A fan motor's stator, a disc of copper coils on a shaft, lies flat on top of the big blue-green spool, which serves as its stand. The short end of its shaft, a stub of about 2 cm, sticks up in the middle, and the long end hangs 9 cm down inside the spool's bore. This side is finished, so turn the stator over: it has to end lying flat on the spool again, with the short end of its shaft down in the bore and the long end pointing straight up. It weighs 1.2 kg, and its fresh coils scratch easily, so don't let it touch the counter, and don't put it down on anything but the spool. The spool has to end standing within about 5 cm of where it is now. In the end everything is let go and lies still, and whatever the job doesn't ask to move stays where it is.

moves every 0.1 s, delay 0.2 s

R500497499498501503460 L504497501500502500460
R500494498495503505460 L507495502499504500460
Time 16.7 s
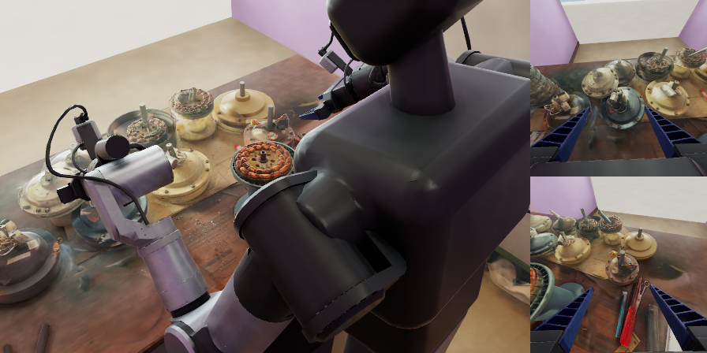C542 R528667501430558542551500586104e629639437 L413663428451555567581502558103e480656339

R501488495489507511460 L516488503498510501460e480492487
R500482492484509517472 L524483505497514501468e474489486
R502478490479511521484 L532483506496518501481
R502475488476511523495 L538482508496520501493
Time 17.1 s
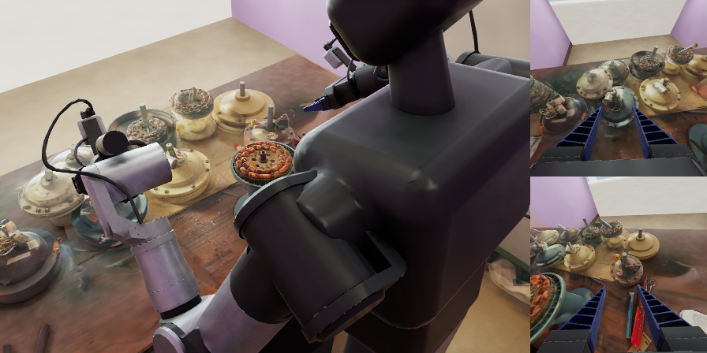C542 R528662498424553539556522580048e629640434 L419659428460557571588503547046e476654337

R503475487474510523500 L539484507495520501500
R504476486473509522500 L541485508495521501500
R505478485471508521500 L541488508496521501500
R506480484470507521500 L541490508496520501500
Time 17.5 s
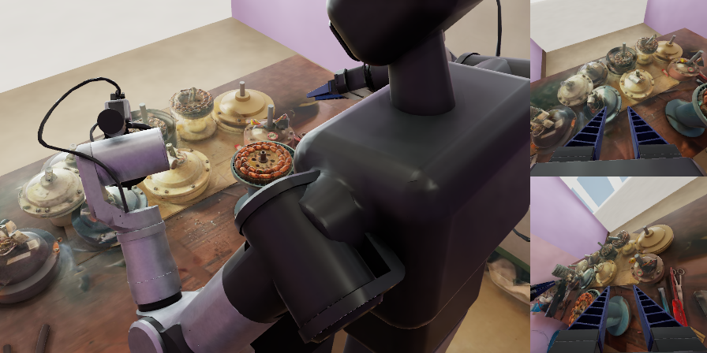C542 R528652492414539532551567554043e629644426 L436653432482562576598505518039e468650336

R506481483469505520500 L542493507496520501500e482484503
R506482481468504519500 L542494508496521501500e480482502
R506484480467502518500 L541497507495520501500
R507485479466501518500 L542498508495520500500
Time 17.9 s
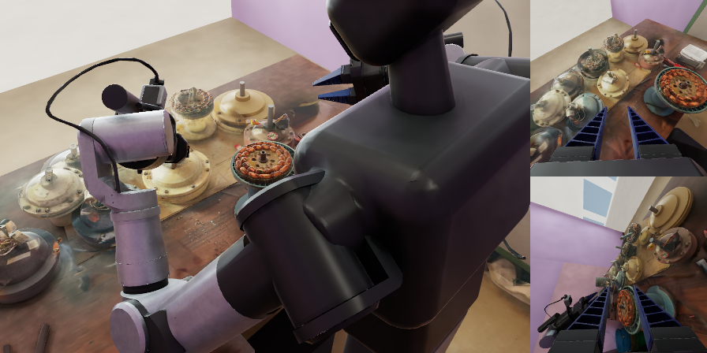C542 R529643483406525524528595512043e629647419 L454650434505566575599506488039e463644339

R507487479465500516500 L542499508495521500500e487482513
R506489477464498515500 L543501509495521500500e486480513
R505490475464496514500 L540504508495520501500
R505492474463495514500 L542505509495520501500
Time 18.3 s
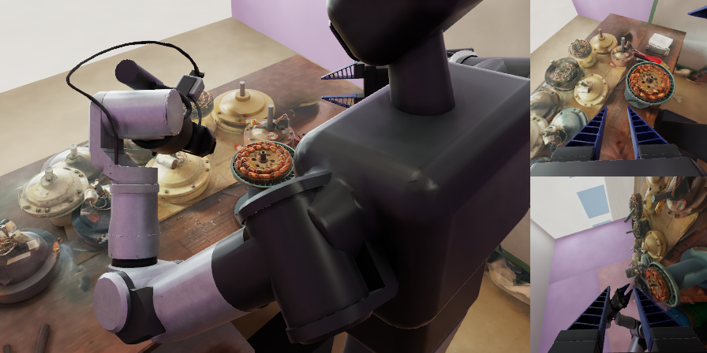C542 R532636474401510514504592462043e628649412 L471649438526571565591505459039e459638345

R503495473462493513500 L540507509496519500500
R502498472462492511500 L536508510496518500500e496483520
R499501472462490510500 L527510508496514500500e494482515
R496503472462489509500 L518510508497511501500
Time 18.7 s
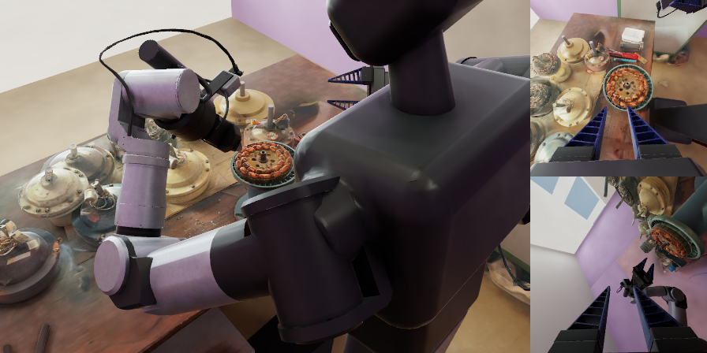C542 R533633462400495502495558419043e628650405 L488652441543575551576502435039e458634353

R491506478465489507500 L512508506498507500500
R487509484469489506500 L508505504499504500500
R488507491479492504500 L503503502e496493501
R492505496487495503500 L503501501e494492499
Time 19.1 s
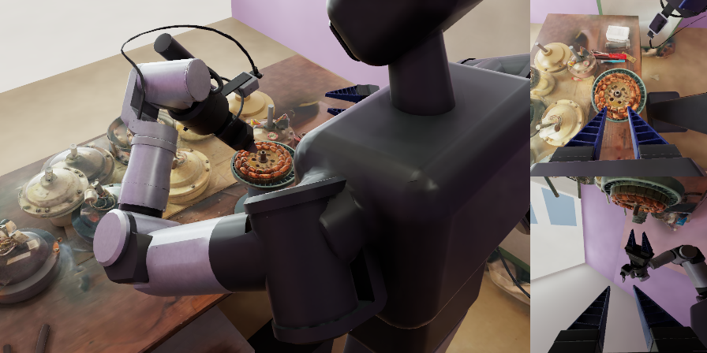C542 R530634453402482492506511401043e627650402 L493655443547577544568500427039e457629357

R496502499494498501500e502499505
R499501499e504498504
hold
hold
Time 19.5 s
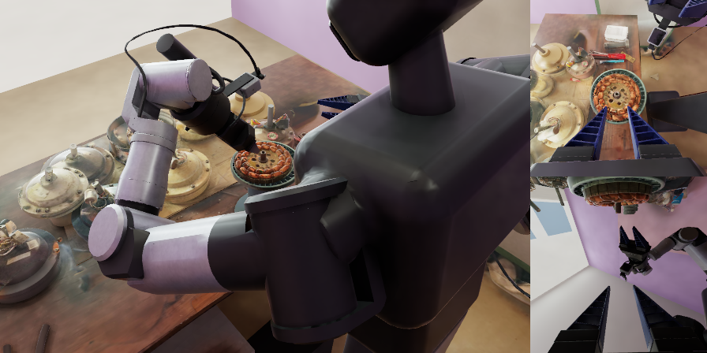C542 R528635452403479490510500400043e627651403 L494655444547577544568500426039e456628357

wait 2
L504507505
L509514510
L511517510
L509516507
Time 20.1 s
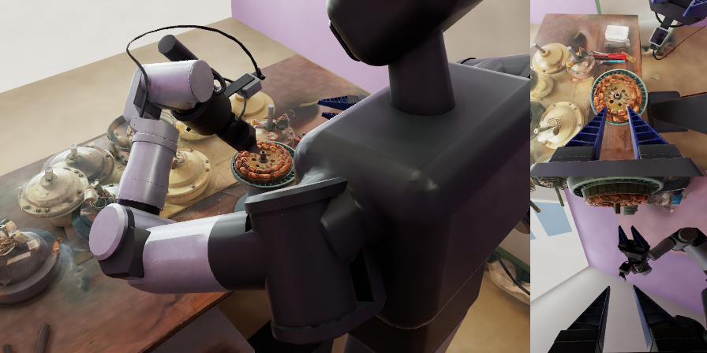C542 R528635452403479490510500401043e627650403 L495657446547577544568501427039e457629358

L506513506
L506511505
L505509504
L504508503
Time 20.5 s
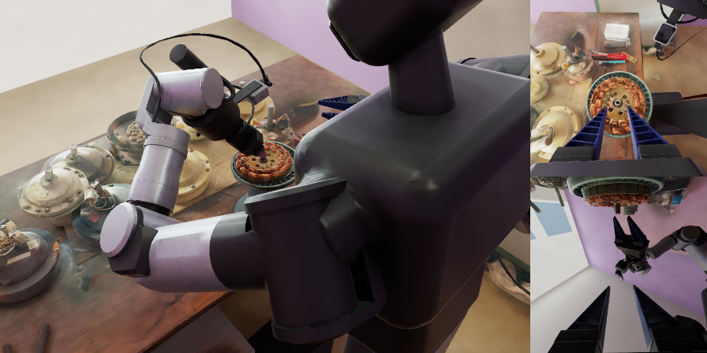C542 R528635452403479490510500401043e627650403 L498662448547577544568501427039e459631360

L502505502
L502505501
L503506502
L504507502
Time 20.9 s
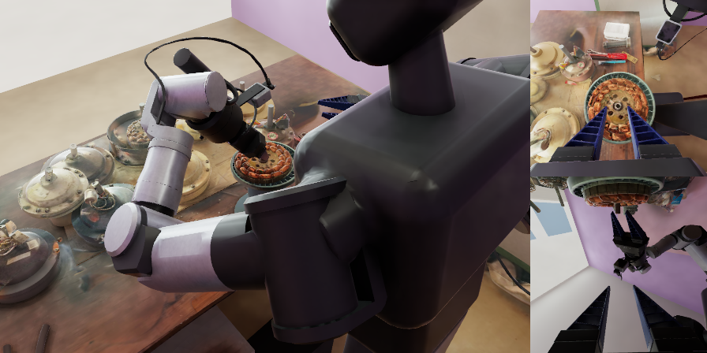C542 R528635452403479490510500400043e627650403 L499664449547577544568501427039e460632360

L503506502
L502503501499501500460
L501502500499501500460
L501500500500500499475
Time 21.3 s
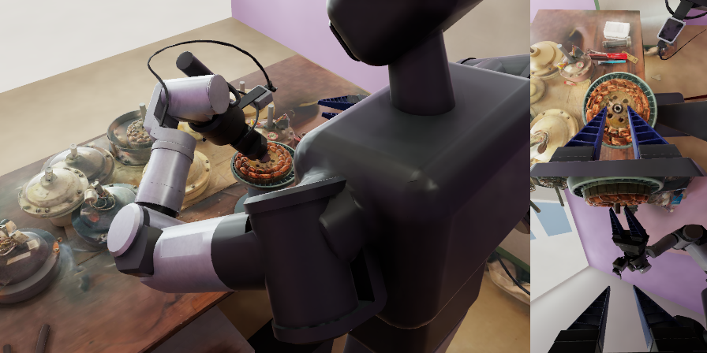C542 R528635452403479490510500400043e627650403 L499666450547577543568500426025e461632360

L501501500500500500487
L501501500500500500487
L501501500500500500487
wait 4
R499500500 L500495500
R498500500 L500488500
R495500500 L501474501
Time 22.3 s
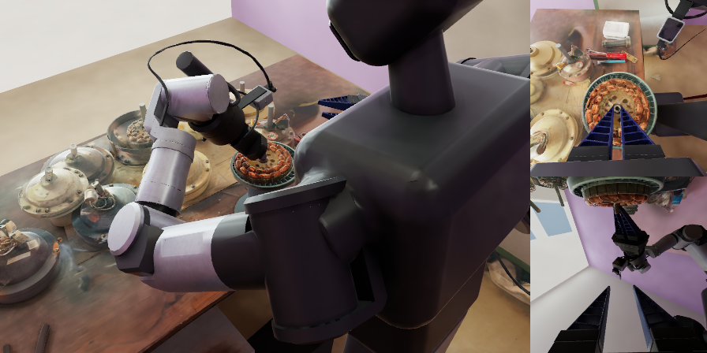C542 R528635452403479490510500400043e627651403 L500666450547577543568500426013e461631361

R494499499 L501460504
R495499499 L501460506504500499490
R494499499 L500462504
R491499499 L500460502
